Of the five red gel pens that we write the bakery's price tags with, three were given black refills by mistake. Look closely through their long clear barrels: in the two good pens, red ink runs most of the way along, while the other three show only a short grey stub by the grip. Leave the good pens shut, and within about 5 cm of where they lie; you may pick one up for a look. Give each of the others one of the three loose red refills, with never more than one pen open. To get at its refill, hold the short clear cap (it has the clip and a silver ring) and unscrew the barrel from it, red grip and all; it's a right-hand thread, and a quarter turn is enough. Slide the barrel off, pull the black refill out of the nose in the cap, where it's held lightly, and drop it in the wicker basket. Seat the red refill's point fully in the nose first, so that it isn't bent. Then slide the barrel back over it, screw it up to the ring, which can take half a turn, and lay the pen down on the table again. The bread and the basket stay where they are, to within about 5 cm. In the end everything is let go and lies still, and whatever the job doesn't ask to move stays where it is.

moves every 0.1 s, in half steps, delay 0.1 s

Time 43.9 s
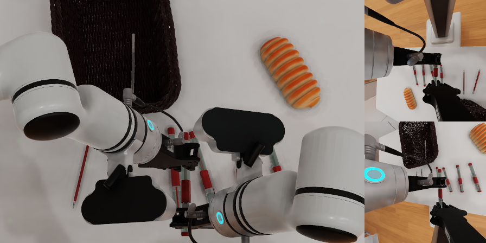C573 R493680268464593500593536501014e572623255 L494680290537593500407537498012e413593274

R498498502499504528490 L502498500499498472490
R498498502498504536490 L502498500500498464490
R500498502497506541490 L502498500497494458490
R498498500497506543490 L500498498497494458490
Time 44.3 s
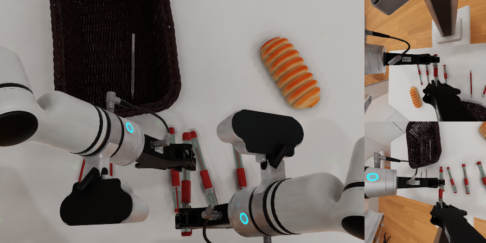C573 R493680268446584500584554503014e581626244 L494680290554584500416554501012e403599267

R500496502497506543490 L500498500497492458490
R500498502495506541490 L502500500495492458490
R500498502495506541490 L502500500495492456490
R500498500493506541490 L500500498495494458490
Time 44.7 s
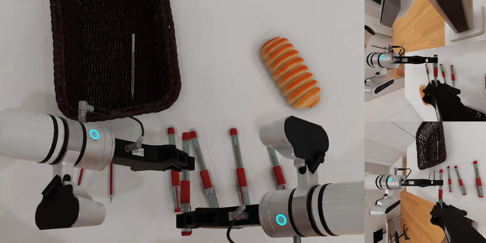C573 R493680269424565500565576503013e588629228 L495679290576565500435576501012e395612254

R500498498493506539490 L500500498493494461490
R500498500492506537490 L500502498494494462490
R500498500493504529490 L500502498495496470490
R500500500495504523490 L500502500495496478490
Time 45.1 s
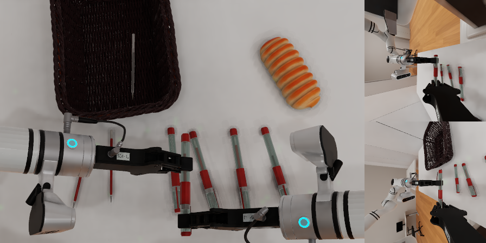C573 R492679269409542500542591500013e585632220 L495679289591542501458591500012e399624244

R500500502497502512490 L500500502499498488490
R502500500e504498500
hold
hold
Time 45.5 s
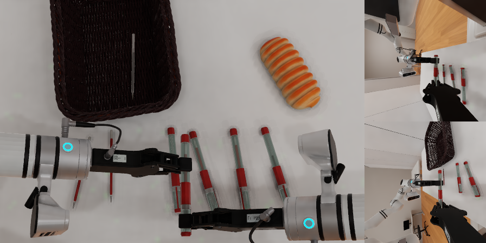C573 R492679269406535500535594499013e583634220 L495679289594535501465594498012e402627243

hold
hold
L500500500500500500514
L500500500500500500512
L500500500500500500510
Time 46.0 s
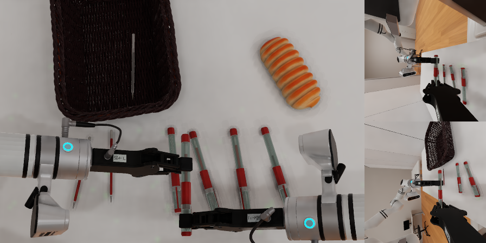C573 R493679269406535501535594498013e584633220 L495679289594535501465594498017e402627243

hold
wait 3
L474492501
L450484500498500502500
R525508505502498484490 L440482501499498506500
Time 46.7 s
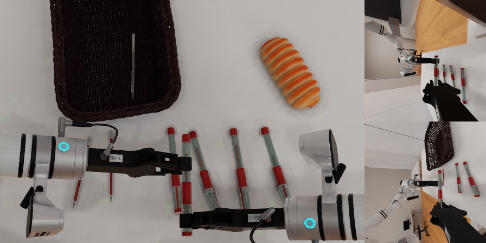C573 R493679269406535501535594498013e585633220 L492678289594535501465594498023e400627242

R549516508502496468490 L445482498499500508500
R587528518508492447490 L468488500
R611536521510488434490 L488496501
R624538526512486428490
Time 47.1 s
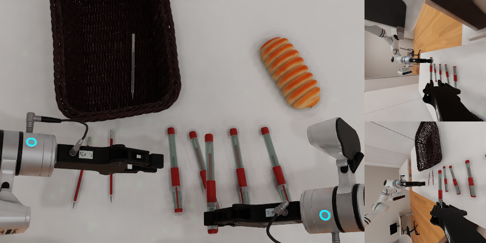C573 R505683270420560498560580500013e592626225 L484675289592538501462592497023e395623241

R624538526511486426490
R624538526511486426490
R622538526509486426490
R614554525508486431490e479466577
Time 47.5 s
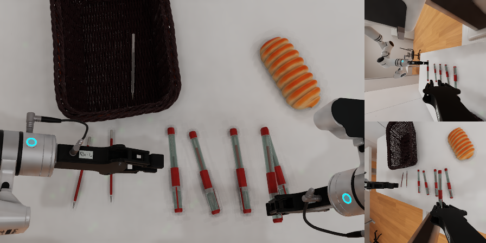C573 R530692275461592497592539509013e599614238 L484675289592538501462592497023e395623241

R606568526509486437490e463488565
R573572518505490457490
R535572510503494477490
R511554505501498492490
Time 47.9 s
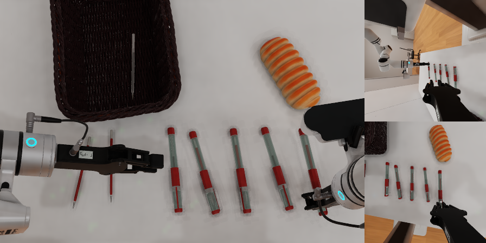C573 R549706278498600500598502517013e593612249 L484675289592538501462592497023e395623241

R500534502
R498514502500502500514
R500504498500502500513
R500500500500500500511
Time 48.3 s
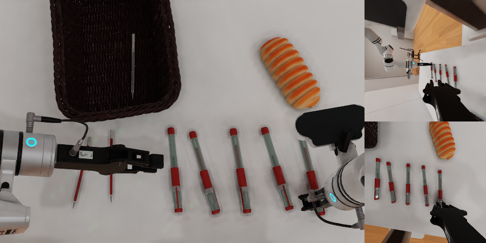C573 R549712279500600500598500517019e591615249 L484675289592538501462592497023e395623241

hold
hold
hold
R498476500
R496454500
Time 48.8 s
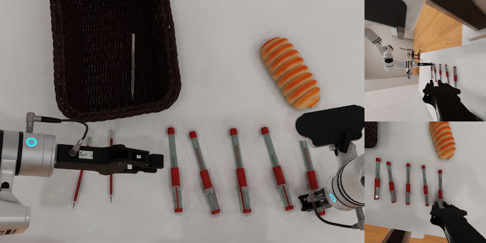C573 R549711279500600499598500517025e590615250 L484675289592538501462592497023e395623241

R467452510502494500500
R443462513502488500500
R431480512500486502500
R441496511500488500500
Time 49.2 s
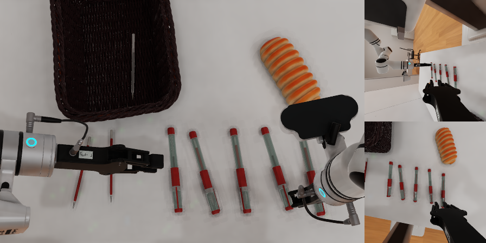C573 R542703280500600500598500522025e588613254 L484675289592538501462592497023e395623241

R468502506
R488500501
hold
hold
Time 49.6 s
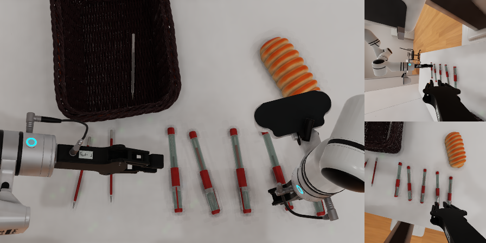C573 R536703281500600500597500526025e583614257 L484675289592538501462592497023e395623241

hold
R500518500
R502536500
R500544498
R500542498
R498526498500500502495
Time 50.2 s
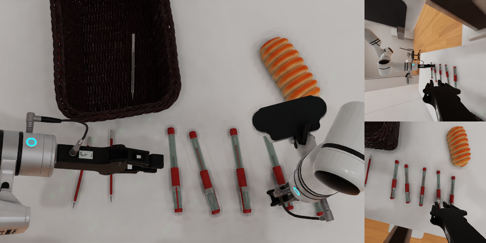C573 R537710281501600500597499526025e582616256 L484675289592538501462592497023e395623241

R500514498500500502495
R500506498500500500477
R500504498500500500480
R500502500500500500488
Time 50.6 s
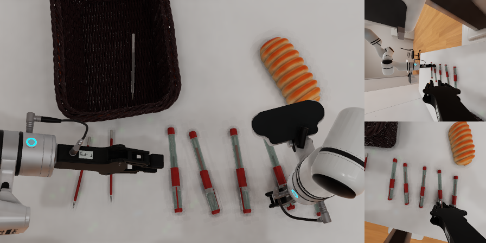C573 R537712281500600500597500526013e581617255 L484675289592538501462592497023e395623241

R500502500500500500488
R500502500500500500488
hold
R496472498498500504490 L502500500
R490442497499502508490 L504502500
R459412493498506530490 L506502501
R429400482494510553490 L508502501
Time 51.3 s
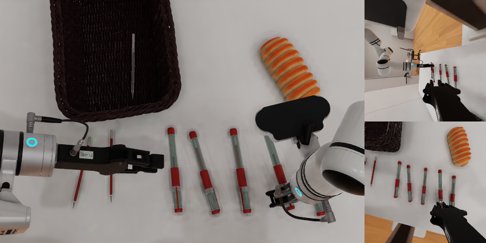C573 R534705280494600499597506525013e585616254 L484675289592538501462592497023e395623241

R417418478492516567490 L510502499502502500500
R410442474490516572490 L512502499
R408456471489518574490 L512500501
R404458473487520576490 L512500501502502500500
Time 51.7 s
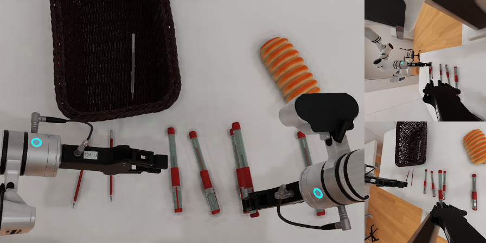C573 R516689275448585496584552517013e595617241 L485675289592538501462592498023e396623241

R408460475486520572490 L512500499
R409460477486520570490 L510502499
R429468482488516556490 L508502499502502500500
R450476488491512539490 L508500501
